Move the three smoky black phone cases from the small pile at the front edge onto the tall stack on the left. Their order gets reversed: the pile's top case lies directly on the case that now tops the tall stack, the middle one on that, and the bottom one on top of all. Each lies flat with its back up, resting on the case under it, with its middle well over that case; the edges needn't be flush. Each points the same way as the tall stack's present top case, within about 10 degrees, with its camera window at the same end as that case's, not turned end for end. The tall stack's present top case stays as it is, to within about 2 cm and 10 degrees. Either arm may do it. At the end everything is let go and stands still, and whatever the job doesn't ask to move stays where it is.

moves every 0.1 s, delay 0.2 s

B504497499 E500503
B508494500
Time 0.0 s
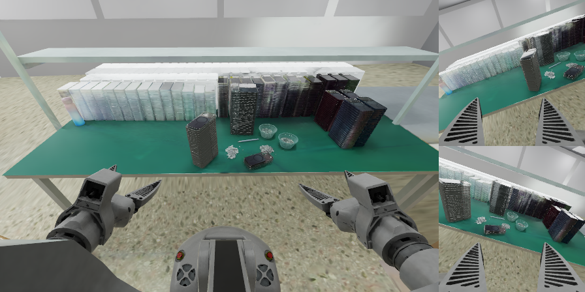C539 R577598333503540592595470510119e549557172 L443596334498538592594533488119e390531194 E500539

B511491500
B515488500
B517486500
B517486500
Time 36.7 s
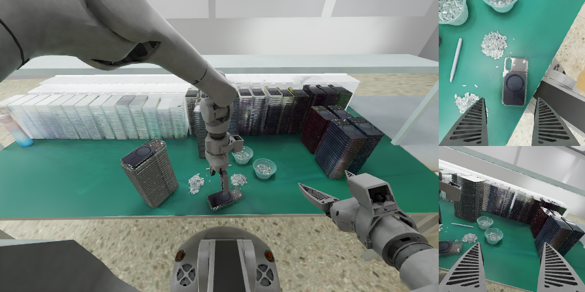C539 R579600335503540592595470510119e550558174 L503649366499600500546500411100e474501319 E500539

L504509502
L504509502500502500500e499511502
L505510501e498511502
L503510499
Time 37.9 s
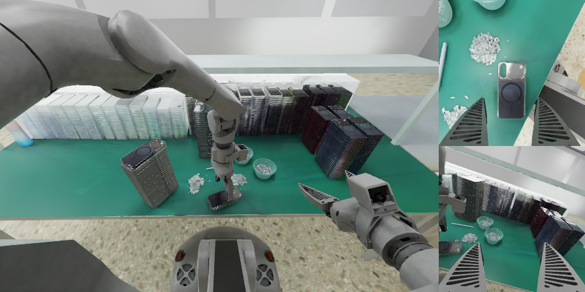C539 R579600335503540592595470510119e550558174 L508658366499600499542500409100e478511319 E500539

L501505502e496506502
L500505501500500500500
L500504502
L502504502
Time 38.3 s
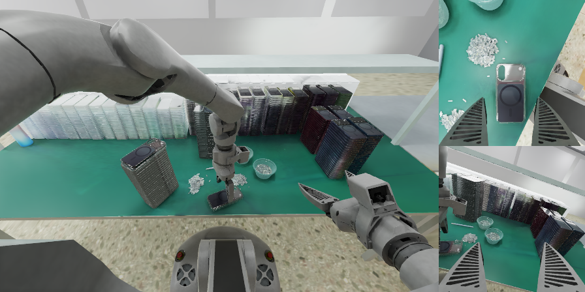C539 R579600335503540592595470510119e550558174 L508660366499600500541501409100e478513319 E500539

L503505502500501500500
L503505502
L502503501
hold
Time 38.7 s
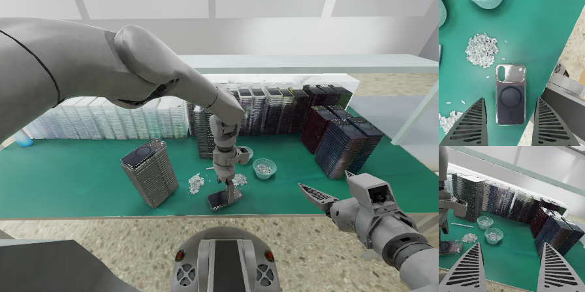C539 R579600335503540592595470510119e550558174 L509661366499600500540500408100e478515319 E500539

L500500502e496502502
L500500502e496502502
L497501501
L499500502
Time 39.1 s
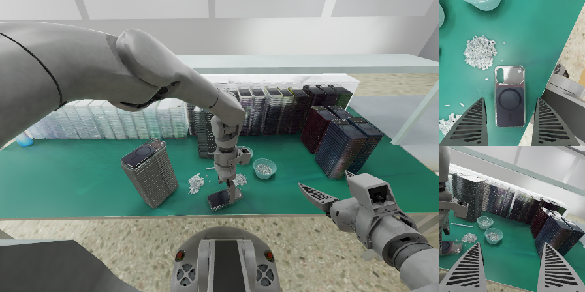C539 R579600335503540592595470510119e550558174 L510662366499600500540500408100e478515319 E500539

L500499502
hold
hold
hold
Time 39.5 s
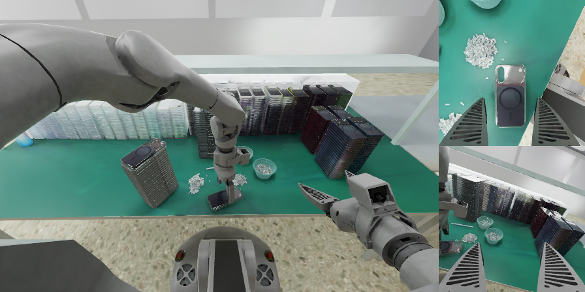C539 R579600335503540592595470510119e550558174 L509662367499600500540500408100e478516319 E500539

hold
hold
L500506500
L500512500
L501516498
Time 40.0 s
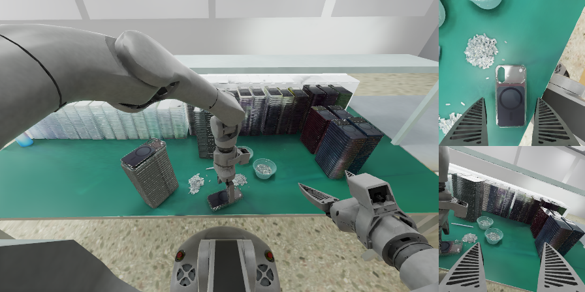C539 R579600335503540592595470510119e550558174 L509662367499600500540501409100e478517319 E500539

L501514498
L501514498
L501514499
L501510498500501501495
